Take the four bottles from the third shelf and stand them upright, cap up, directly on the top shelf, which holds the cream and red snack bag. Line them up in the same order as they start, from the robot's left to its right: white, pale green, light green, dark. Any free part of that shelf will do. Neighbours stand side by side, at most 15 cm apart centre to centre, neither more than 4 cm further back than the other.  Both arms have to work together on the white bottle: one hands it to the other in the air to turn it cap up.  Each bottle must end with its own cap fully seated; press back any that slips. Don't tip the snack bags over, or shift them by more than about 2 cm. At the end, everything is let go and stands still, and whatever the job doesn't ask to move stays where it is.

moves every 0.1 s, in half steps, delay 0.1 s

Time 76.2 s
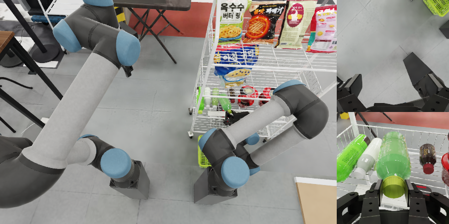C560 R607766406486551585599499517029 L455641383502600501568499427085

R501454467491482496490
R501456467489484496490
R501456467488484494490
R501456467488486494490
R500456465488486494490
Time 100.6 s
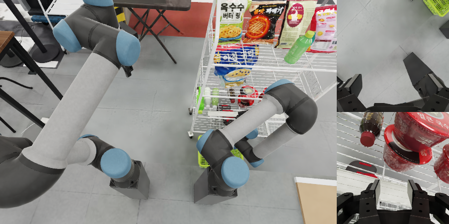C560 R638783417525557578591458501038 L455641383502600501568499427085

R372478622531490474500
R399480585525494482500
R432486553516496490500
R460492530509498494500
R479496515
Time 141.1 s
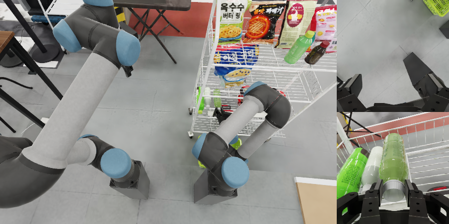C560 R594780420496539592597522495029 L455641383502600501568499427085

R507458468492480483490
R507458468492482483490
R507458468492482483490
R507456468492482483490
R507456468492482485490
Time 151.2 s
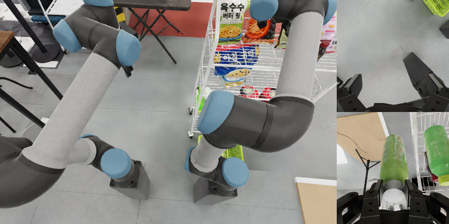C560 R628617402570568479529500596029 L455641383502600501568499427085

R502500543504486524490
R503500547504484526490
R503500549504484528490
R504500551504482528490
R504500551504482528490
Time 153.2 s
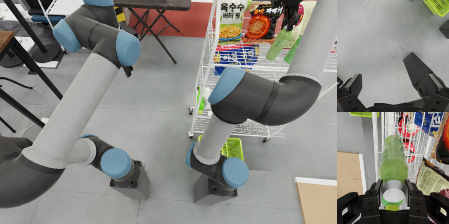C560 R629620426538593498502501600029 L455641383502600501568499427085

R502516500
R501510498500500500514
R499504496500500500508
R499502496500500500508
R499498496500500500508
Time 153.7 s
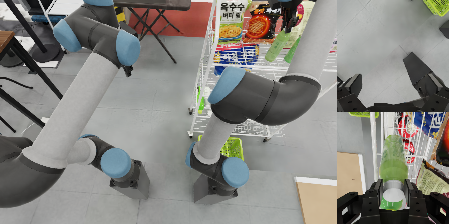C560 R629623427537593498502501600030 L455641383502600501568499427085

R499498496500500500508
R499498496
R499486496
R499474496
R499462496
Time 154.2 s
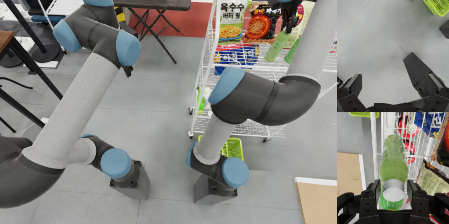C560 R629623426538593498502501600037 L455641383502600501568499427085

R499458496
R500462492500498498500
R500466490501496496500
R502470481502492491500
R500472473503488487500
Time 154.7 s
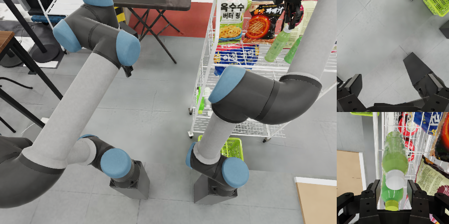C560 R629617426539592498502501600037 L455641383502600501568499427085

R501470467502484483500
R499470461504482481500
R501470459503480479500
R500470457503480479500
R500470457503480479500
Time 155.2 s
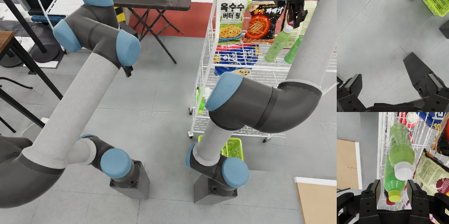C560 R630613421546589503494500600037 L455641383502600501568499427085

R500470457503480479500
R498470457503480479500
R498470457503480479500
R498470457503480479500
R498470457503480477500
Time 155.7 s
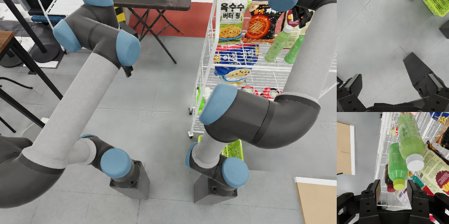C560 R630608416555583510484499599037 L455641383502600501568499427085

R500470457505480476500
R500470457505482476500
R501474459503482479500
R501480467503488485500
R500488475502492491500
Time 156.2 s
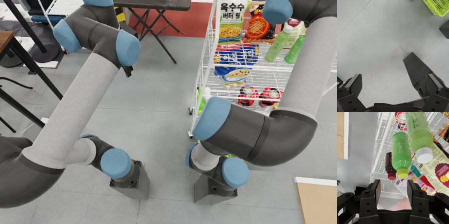C560 R630603410564575517474500597037 L455641383502600501568499427085

R500494484501496496500
R500498490
R499500494
R499500496
R499500496
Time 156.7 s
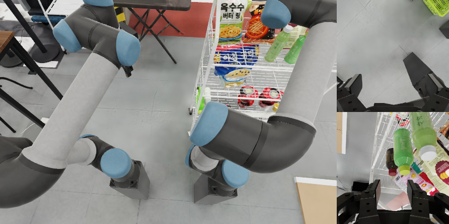C560 R630602408565573520471500596037 L455641383502600501568499427085

R499502496
R499502496
R499502496
R499500496
R499500496
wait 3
R503510497
R516530496503506505500
R532564497508516515500
R554606494514528523500
R575650487522540534500
R593694474528554543500
R605736459535568551500
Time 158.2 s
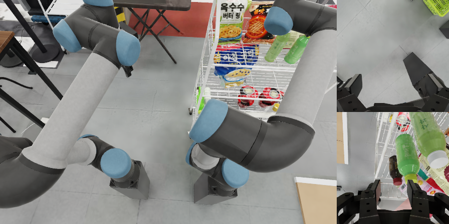C560 R636613407561578517481493598037 L455641383502600501568499427085

R584692464528556541500
R586716447532566548500
R584738431535576553500
R566694441529564545500
R564724421535578551500
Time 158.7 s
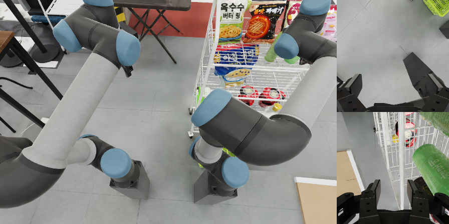C560 R651649399543589513522475594037 L455641383502600501568499427085

R555744403540590558500
R541698419532574548500
R532722400537590555500
R515732388541602560500
R507686408534584550500
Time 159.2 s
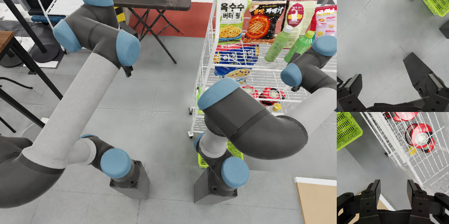C560 R657677387526595516561471574037 L455641383502600501568499427085

R492700397540596556500
R473700393543606562500
R456706389549620569500
R436702392552630574500
R422684405555632576500
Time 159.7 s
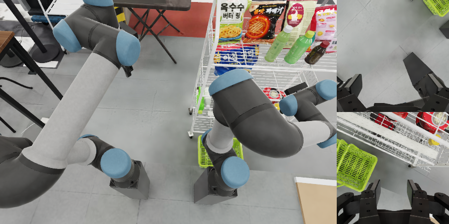C560 R656708371508596528595485526037 L455641383502600501568499427085

R414658422555630576500
R410628441554622572500
R414600458550612566500
R422576473547598559500
R433554485540584550500
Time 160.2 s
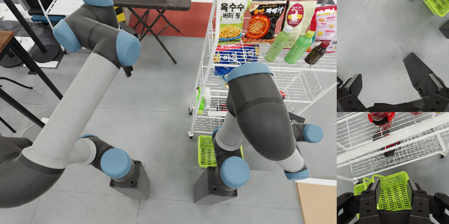C560 R642732358500584554587527459037 L455641383502600501568499427085

R447538492534566539500
R462524497523548529500
R475514500515530519500
R485508499509518512500
R492504500506510507500
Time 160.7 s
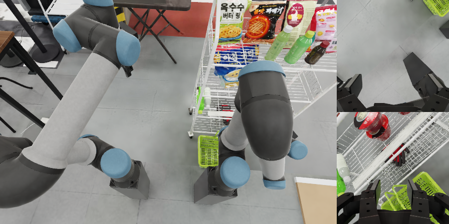C560 R636737357503576565567546442037 L455641383502600501568499427085

R496502501503504503500
hold
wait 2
R502502501
R506502507
R513502513500498498500
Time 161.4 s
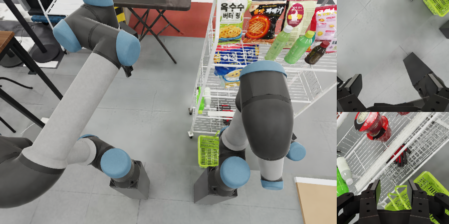C560 R635737357504575566565548441037 L455641383502600501568499427085

R522504524501496496500
R531506534501494494500
R538508549502492491500
R541512562502492491500
R543518578504490489500
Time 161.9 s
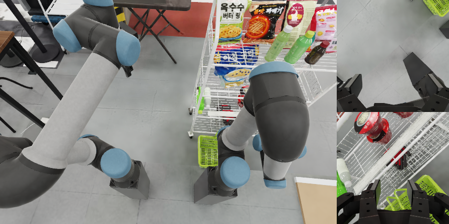C560 R638738361504575566567547443037 L455641383502600501568499427085

R541526595506488488500
R534534611507486488500
R523544626509484488500
R508552640511484487500
R490562650516482488500
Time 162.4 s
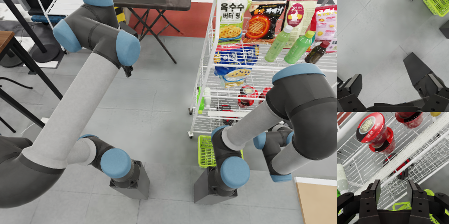C560 R644742375504573569573545449037 L455641383502600501568499427085

R469572657518480490500
R443580659518480490500
R418588659521478491500
R394594652521478493500
R369598642521476495500
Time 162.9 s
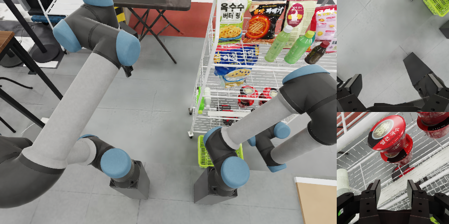C560 R639752398501566575580544460037 L455641383502600501568499427085

R349598628524476496500
R332598609522476499500
R322596591523476501500
R317592569521476501500
R319586551521478501500
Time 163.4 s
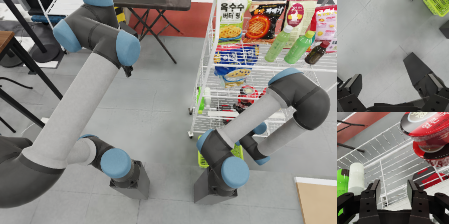C560 R618766417493557582585546475037 L455641383502600501568499427085

R327578532519478502500
R340568519517480504500
R360556508513484503500
R385546502511486504500
R415532497507490503500
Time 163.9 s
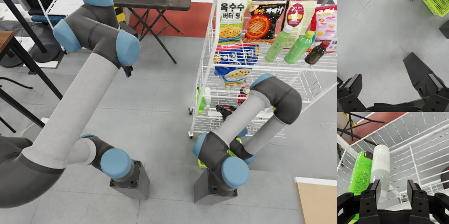C560 R593777422483549585587549489037 L455641383502600501568499427085

R446522496505494503500
R469514497
R484508500
R492506500
R494504501
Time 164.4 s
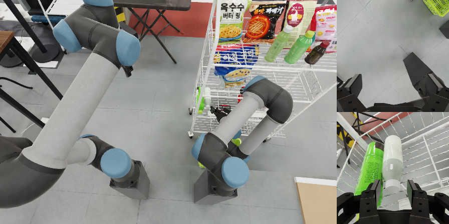C560 R585780422480547586586550493037 L455641383502600501568499427085

R496504501
R498502500
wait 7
R496510507 L510508500500504500500
R491518514500500502500 L519514502500508500500
R487526524 L527522502500510500500
R486530528499500504500 L533526502500512500500
R484532530499500506500 L537528502500514502500
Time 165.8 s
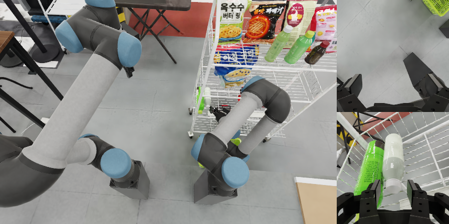C560 R584782424479546586586551493037 L457643383502600501566499425085

R485532532499500506500 L539530501500514502500
R485534532499500506500 L541530501500516502500
R485534532499500506500 L540532503500516502500
R485532534 L540532503500516502500
R485532534 L540532503500516500500
